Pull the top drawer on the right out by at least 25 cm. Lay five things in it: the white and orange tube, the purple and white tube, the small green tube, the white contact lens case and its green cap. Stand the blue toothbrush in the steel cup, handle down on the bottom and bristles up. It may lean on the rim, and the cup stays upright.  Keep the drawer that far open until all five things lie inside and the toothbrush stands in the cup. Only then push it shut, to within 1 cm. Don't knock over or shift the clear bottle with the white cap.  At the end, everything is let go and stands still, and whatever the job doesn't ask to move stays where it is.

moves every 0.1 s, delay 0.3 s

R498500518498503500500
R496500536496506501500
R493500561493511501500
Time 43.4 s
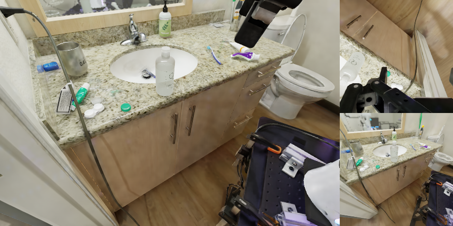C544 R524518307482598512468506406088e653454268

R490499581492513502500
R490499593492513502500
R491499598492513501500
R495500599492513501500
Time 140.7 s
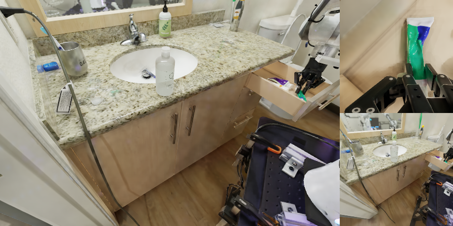C544 R671624418482592466403490524025e624491362

R499498497
R499498497
R499498497
R499498497
R499498497
R499498497499501500514
R499497497499501500513
R499497497499501500513
R499497498499501500506
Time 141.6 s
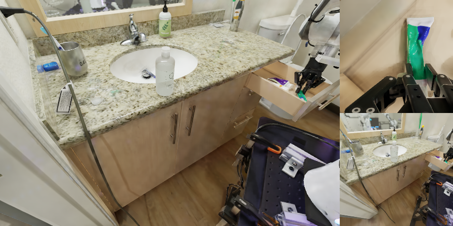C544 R671623418482592466403490524025e624491362

R500481496501498499500
R502465495503495498500
R504442491507490498500
R505425487510486497500
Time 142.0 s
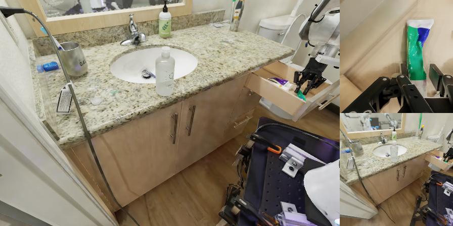C544 R671623418482592466403490524038e624490361

R508419476514479497500
R509419464518474497500
R512440445522469498500
R515460429524465499500
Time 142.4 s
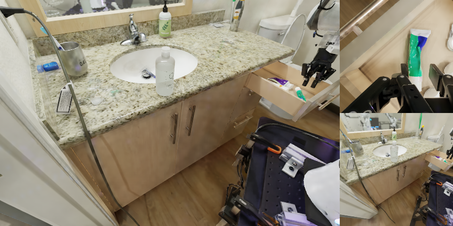C544 R674608416487594468401492515038e622479356

R516491419525464501500
R516513420525464503500
R511516442519474502500
R508534461517479502500
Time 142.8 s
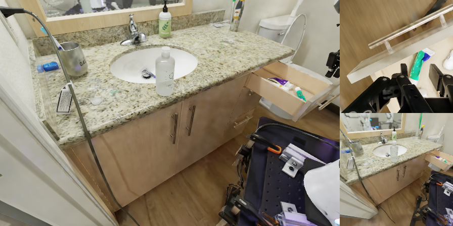C544 R682590400497599487402495480038e621457338

R507550477516481501500
R506558488513484500500
R510562491509488499500
R508547503505493498500
